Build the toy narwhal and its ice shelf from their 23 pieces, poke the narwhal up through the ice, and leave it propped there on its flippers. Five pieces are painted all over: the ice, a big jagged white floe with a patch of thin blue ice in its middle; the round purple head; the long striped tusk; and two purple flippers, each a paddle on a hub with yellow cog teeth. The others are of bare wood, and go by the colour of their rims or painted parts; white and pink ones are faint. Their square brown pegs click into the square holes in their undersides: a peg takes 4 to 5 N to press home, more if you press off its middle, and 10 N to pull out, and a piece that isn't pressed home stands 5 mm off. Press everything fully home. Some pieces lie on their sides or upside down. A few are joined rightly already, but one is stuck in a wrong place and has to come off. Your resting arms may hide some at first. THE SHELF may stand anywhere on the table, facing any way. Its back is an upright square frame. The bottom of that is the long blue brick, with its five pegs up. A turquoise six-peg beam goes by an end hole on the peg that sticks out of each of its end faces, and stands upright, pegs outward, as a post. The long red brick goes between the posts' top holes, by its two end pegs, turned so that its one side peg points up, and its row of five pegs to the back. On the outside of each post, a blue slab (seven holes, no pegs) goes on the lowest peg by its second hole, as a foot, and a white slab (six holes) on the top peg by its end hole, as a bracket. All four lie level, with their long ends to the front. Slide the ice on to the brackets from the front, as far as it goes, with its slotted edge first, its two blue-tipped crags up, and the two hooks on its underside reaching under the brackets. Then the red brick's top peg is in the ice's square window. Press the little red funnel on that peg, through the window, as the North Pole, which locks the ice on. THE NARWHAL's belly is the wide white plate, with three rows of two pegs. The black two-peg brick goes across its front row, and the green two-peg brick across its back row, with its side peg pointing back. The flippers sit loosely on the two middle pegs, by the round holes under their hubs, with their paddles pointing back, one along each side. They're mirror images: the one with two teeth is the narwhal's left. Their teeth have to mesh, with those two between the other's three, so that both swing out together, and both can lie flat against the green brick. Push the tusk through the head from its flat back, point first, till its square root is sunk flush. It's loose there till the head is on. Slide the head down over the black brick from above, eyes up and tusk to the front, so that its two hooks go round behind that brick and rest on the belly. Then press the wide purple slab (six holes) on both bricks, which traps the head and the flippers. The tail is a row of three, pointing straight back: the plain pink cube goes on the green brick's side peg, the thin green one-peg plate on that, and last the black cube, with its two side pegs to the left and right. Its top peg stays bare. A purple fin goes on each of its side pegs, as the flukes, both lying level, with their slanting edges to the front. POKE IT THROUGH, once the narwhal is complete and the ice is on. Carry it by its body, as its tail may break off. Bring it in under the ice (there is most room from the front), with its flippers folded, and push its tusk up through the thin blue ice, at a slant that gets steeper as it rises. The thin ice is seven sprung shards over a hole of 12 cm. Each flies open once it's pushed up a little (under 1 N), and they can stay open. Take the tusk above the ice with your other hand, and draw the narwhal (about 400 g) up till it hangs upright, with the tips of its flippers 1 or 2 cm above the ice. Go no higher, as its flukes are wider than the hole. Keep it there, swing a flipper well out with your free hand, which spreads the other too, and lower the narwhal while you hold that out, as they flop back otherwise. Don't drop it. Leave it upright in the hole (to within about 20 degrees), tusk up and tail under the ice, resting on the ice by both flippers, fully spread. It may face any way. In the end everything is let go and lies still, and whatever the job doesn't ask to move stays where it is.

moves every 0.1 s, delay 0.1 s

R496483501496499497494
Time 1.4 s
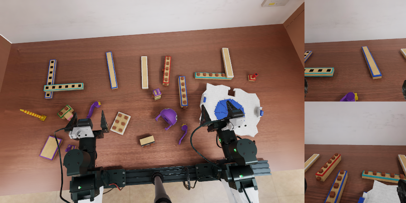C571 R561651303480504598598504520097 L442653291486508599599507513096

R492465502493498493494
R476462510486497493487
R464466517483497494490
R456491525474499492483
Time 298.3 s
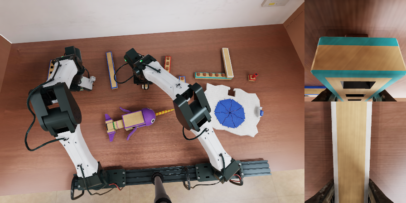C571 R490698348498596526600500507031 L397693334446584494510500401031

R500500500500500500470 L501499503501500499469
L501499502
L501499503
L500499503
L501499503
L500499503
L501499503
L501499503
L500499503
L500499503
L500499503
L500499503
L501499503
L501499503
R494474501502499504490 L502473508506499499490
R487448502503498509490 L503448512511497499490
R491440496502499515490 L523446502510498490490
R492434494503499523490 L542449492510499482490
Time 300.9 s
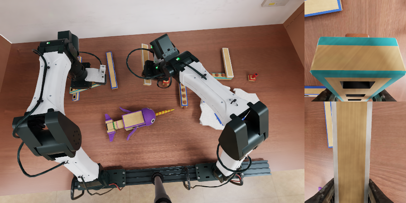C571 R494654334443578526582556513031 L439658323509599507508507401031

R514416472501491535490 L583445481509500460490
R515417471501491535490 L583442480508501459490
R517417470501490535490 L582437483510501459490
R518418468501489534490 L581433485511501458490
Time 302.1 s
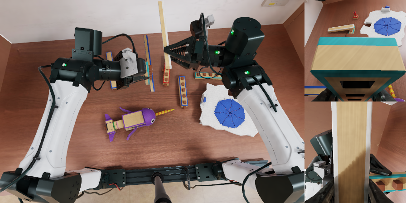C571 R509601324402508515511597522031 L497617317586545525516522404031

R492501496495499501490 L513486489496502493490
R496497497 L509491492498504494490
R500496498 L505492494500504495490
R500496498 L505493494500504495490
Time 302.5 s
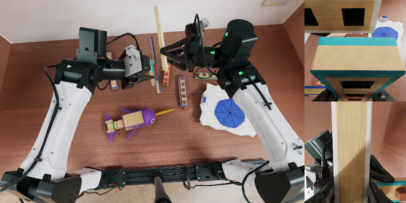C571 R507603324401508514511598517031 L500617316587544523516518403031

R500496497 L505492494500504495490
R500495497 L504491493501504495490
R500495497 L504491493501504495490
R500495497 L504491493501504495490
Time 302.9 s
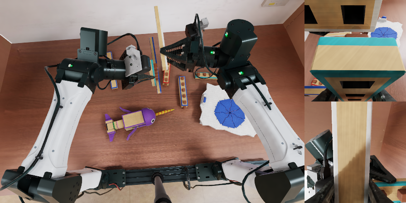C571 R507603324401508514511598516031 L500617316587543522516517403031

R500495497 L504491494501503496490
R500495497 L504491494501503496490
R500495497 L504491494501503496490
R500496497 L503491494501503496490
R500496497 L503491494501503496490
R500496498 L503491494501503496490
R500496498 L503491494501503496490
R500496498 L503491494501503496490
R500496498 L503492495501503496490
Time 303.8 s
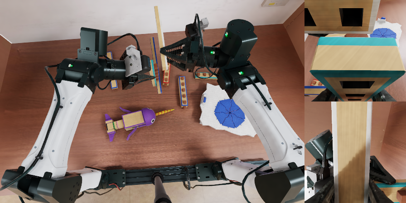C571 R507603324401508514511598516031 L500617316588542521515517403031

R500496498 L502493496501502497490
R500496498 L501494497
R500496498 L501496498
R500496498 L501496498
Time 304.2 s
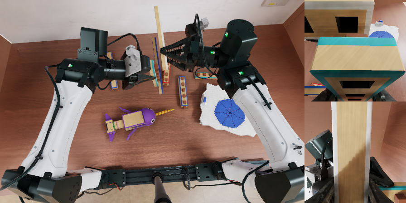C571 R507603324401508514511598516031 L501616315589541520514517402031

R500496498 L500496498
R500496498 L500496498
R500496498 L500497498
R500496498 L500497498
R500496498 L500497498
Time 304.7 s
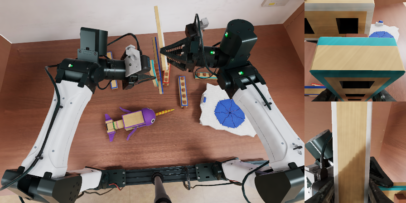C571 R507603324401508514511598517031 L501616315589540520514517402031

R500496498 L500496498
R500496499 L500497498
R501496499 L500497498
R501497499 L500497498
R501498499 L500497498
R501498499 L500497498
L500497498
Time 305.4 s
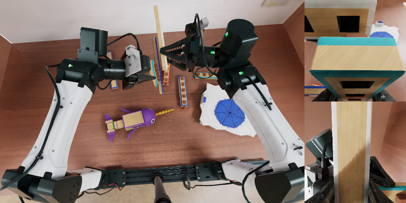C571 R507602323401508514511598517031 L501616315589540520514517402031

L500497498
L500496498
L500497498
R499501500499500500490 L501498499497499499490
R498504501497500500490 L503499500493497498490
R498504501 L503499500493498498490
R498504501 L502499499494498499490
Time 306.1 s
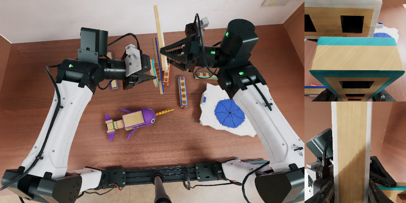C571 R506602323401508514510598518031 L502616315590539520515513402031

R499504501 L500500500498500500490
R499504501 L500500500501501500490
R499504502
R499504502
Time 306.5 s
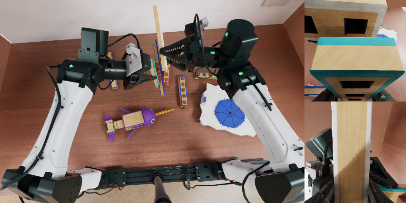C571 R506602323401508513510598518031 L502616315590539519516512402031

R499504502
R500504502
R500504502
R500504502
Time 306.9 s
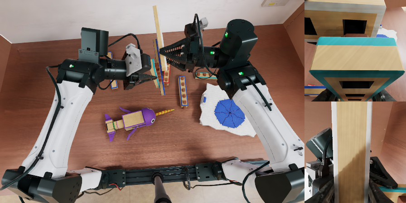C571 R506602323401508513510598517031 L502616315590539519515513402031

R500504502
R500503502
R500504502
R500503502
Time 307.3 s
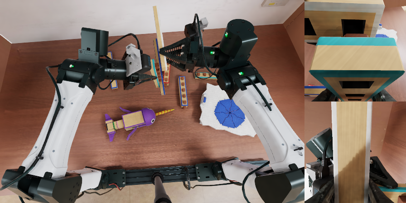C571 R506602323401508513510598516031 L502616315590539519515513402031

R500504502
R500504502
R500503502
R500503502
R500503502
R500503502
R499503502 L500499501501500500490
R499503501
R499503501
R500503501
R500503501
R500503501
R500503501
R500503501
R500503501
R500503501
R500503501
R500503501
R500503501
R500503501
R500503501
R500503501
R500503501
R500503501
R500502502
R500502502
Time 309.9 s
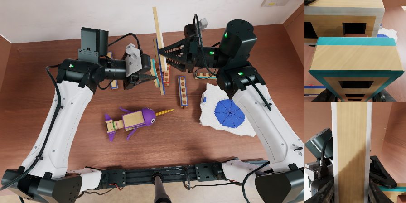C571 R506602323401508513510598515031 L502615315590539519515514402031

R500502502
R500501501
hold
hold
R499501500 L501500500
R498501499 L501500499
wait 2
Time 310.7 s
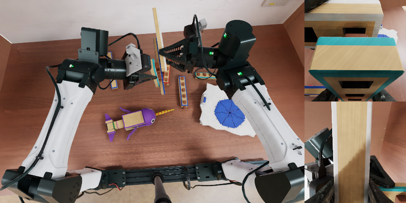C571 R506603323401508513510598515031 L502615315590539519515514402031

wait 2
R500499500 L501501499
R500500501
hold
L501502499
L501502499
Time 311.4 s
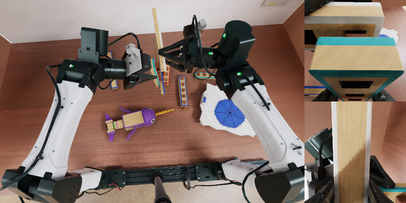C571 R506603323401508513510598515031 L502615315590539519515515402031

L500502499
L500502499
L500502499
L500502499
L500502499
L500502499
L500502499
L500502499
hold
hold
L500502500
L500502500
L500502500
L500502500
L500502500
L500502500
L500502500
L500502500
L500502500
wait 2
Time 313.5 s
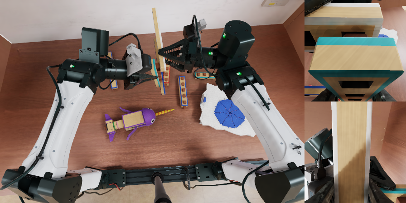C571 R505603323401508513510598515031 L502616315590539519515514402031

hold
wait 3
L500501500
R498500499500499500490
R497500497
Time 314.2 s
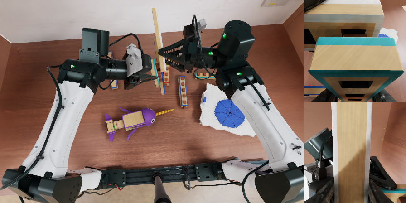C571 R505603323401508513510598515031 L502616315590539519515514402031

R496500497
R496499496
R496499497 L501499500
R497499497 L501499499
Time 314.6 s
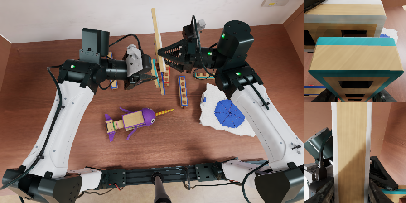C571 R505603323401508513510598515031 L502616315590539519515514402031

R497499497
R497499497 L501499499
R497499497 L501499498
R497499497 L501499498
R497499497 L502499498
R497499497 L501499498
R497499497 L501499498
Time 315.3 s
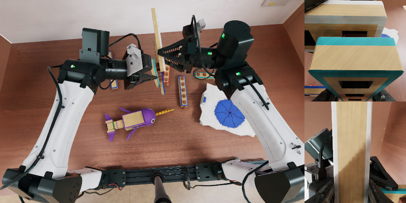C571 R505603323401509513511598515031 L502616316590539520515514402031

R499499497 L501500498
R502499499
R501499499
R501499499
R502499499
R502499499
hold
R502499499
R501499499
R501499499
R497501497499498500490 L505498498500502500490
R492502495 L509497497
R492502495 L509496497
R491503494499497500490 L510495496499502499490
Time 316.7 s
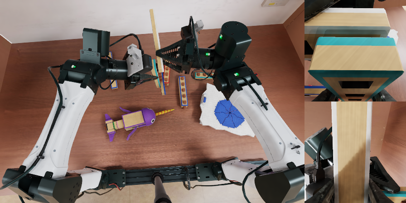C571 R503604322401509513511598515031 L503616315590539519515514402031

R490503493499497500490 L511494496499503498490
R491502493499496500490 L510493496500503498490
R491502493499496500490 L510493496501503498490
R493501495500497500490 L508495497501503499490
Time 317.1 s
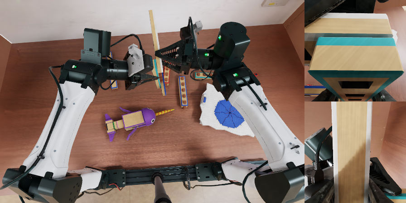C571 R503604322401509513511598514031 L503616315590540519515513402031

R495500497500498500490 L505496499501502499490
R498499499500499500490 L503497500
R500499500501500500490 L501499501502501500490
R501498501 L500499502
hold
R500498501
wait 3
R500498501
hold
R500498501
R500498501
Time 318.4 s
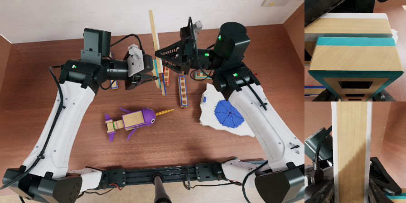C571 R503604322401509513511598514031 L503616315590540519515514402031

R500498501
R500498501
R501498501
R501498501
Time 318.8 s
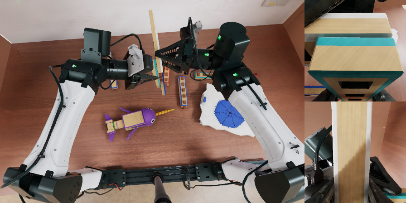C571 R503604323401509513511598514031 L503616316590540519514514402031

R500498500
R500498500
R501498500500500500516
R501498500500500500516
R500498500500500500514
L499498500
L499498500
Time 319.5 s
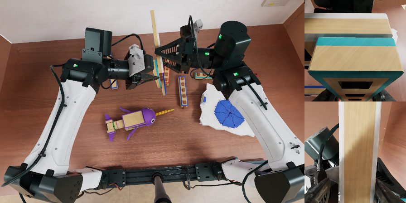C571 R503603323401509513511598515046 L503617316590540518514514402031

L499498500
R527495491502500500500 L498499500
R553488483504499501500 L498499500
R552497487504504498500
R535511490503508494500
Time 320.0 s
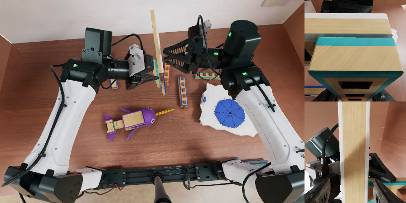C571 R515601322402510516512598513046 L503617316590540518514514402031

R519538496497511488500
R519556503493514483500
R519564511493515475505
R518565515495513468505
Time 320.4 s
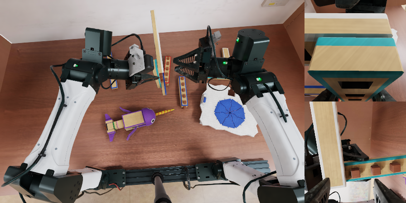C571 R518615319406527521527596497048 L503617316590540518514514402031

R520566518497509463505
R522567519498506460500
R524567515497500459500
R526567513495497458500
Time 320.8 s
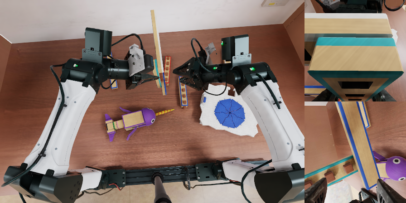C571 R523637321425563520561578482052 L503617316590539518514514402031

R527565513494492459505
R527564511493489460505
R527561510492485461500
R527559508490482462500
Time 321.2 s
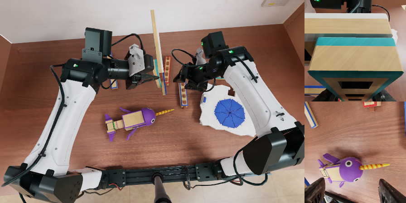C571 R529657323455589502588545482057 L503617316590539518514514402031

R526553507490481466500
R525547506491480470500
R523537505492482476500
R520530504493484480500
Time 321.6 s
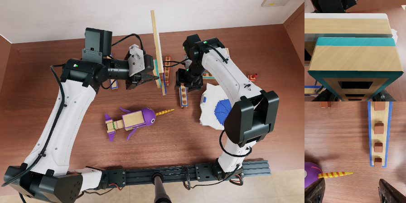C571 R534673325485597483599515497057 L503617316590539518514514402031

R516521503495488485500
R513516502497491489500
R511513498497496492500
R511514493496500493500
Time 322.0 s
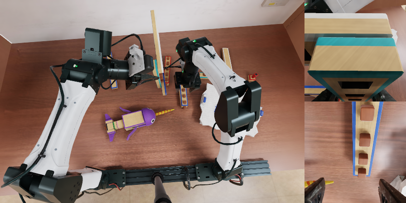C571 R536679326498598478600504506057 L503617315590539518514514402031

R509513493497501494500
R508512492497502495500
R507511491496502496500
R507510492496502496500
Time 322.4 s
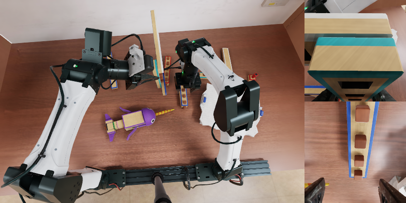C571 R537680325500597478600502507057 L503617315590539518514514402031

R506510493497502496500
R506510494497502496500
R506510493497502496500
R506510493497502496500
R506509493497502497500
R506510493497502497500
R506510493497502497500
R506509493497502497500
R506509493497502497500
R506509493497502497500
R506509493497502497500
R507510491498502497500
R508512490500502498500
R507515490
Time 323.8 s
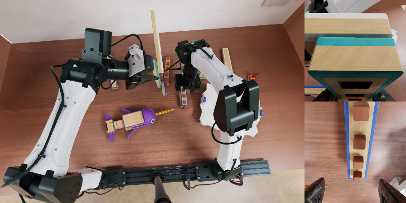C571 R538683324500597476600501507057 L503617315590539518514514402031

R506514491501502498500
R505513491501502498500
R505512492500502498500
R504511492
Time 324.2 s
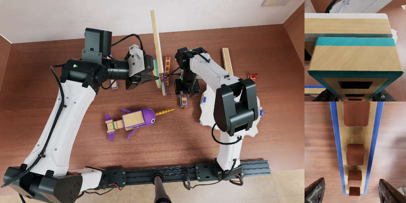C571 R539690322501597475600501506057 L503617315590539518514514402031

R504510493
R504510493499501498500
R504508493499501498500
R503508494
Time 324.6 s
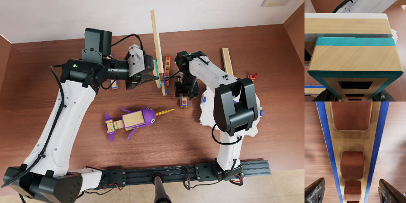C571 R539693321501597476600501506057 L503617315590539518514514402031

R504510493498501497500
R504508493498501497500
R503506496
R503505497499501498500
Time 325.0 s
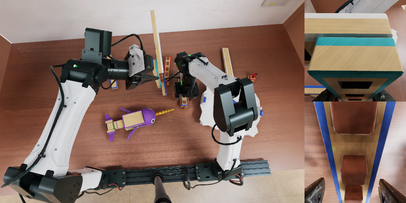C571 R539694321501597476600500506057 L503617315590539518514514402031

R503505498
R503504498
R503504498
R503504498
R503504498
R503504498
R503504497
R502503497
R502502498
R501501498
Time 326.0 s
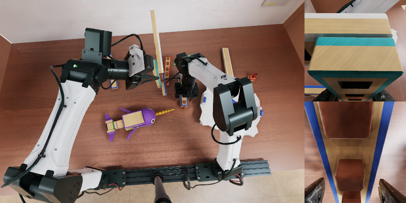C571 R539695320502597475600499505057 L503617315590539518514514402031

R501501498
R501501498
R501501498
R501501498
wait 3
R500500500500500500460
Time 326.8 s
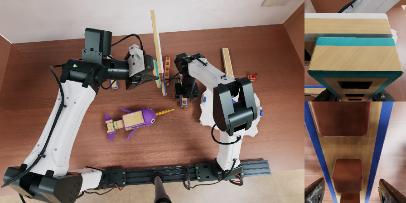C571 R539695320502597475600499505057 L503617315590539518514514402031

R500500500500500500460
R500500500500500500464
R500500500500500500470
R500500500500500500470
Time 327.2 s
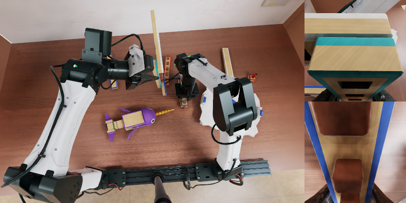C571 R539695320502597475600499505031 L503617315590539518514514402031

R500500500500500500470
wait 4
R498480506504500501490 L500504504503500508490
R496461512507500502490 L500507508505500515490
R503454512511502503490 L500519515509502524490
R509450514518505504490 L504534520512505530490
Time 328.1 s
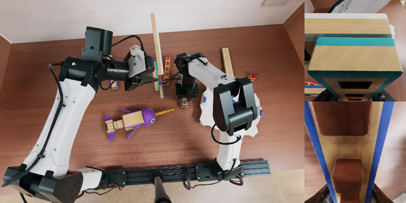C571 R540692320503597475600498505031 L503617314586548517512514402031

R516444518523504506490 L504552523512507538490
R523443520525502505490 L503560525513507543490
R531449527526502505490 L501562526514508545490
R535455529526502504490 L498561526514508546490
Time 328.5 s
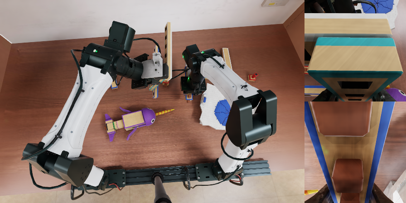C571 R544678326496600499600504501031 L508633318564576513496520402031

R536462531525501505490 L496561526513508547490
R534467530524501506490 L494561526513507548490
R535471531524500506490 L493560526513507549490
R536473531524500506490 L492558526513507549490
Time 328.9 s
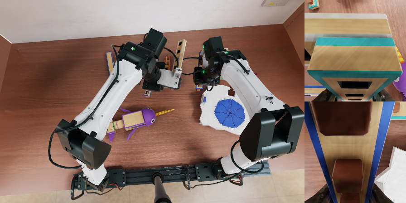C571 R556671338491596525599510497031 L511652321528595513476520405031

R537475532525499505490 L492556527513505549490
R537476532525499505490 L491554527514503548490
R533486528521498504490 L491548525514503546490
R530495525518498504490 L490543523515503543490
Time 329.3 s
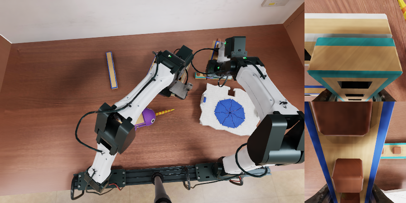C571 R569669351489586550599515495031 L514672324486598517460510409031

R523495520515497504490 L489533522514503535490
R519495517513497503490 L490526520514503529490
R513496512509497503490 L487523515510502521490
R509496508506497502490 L487524511508501516490
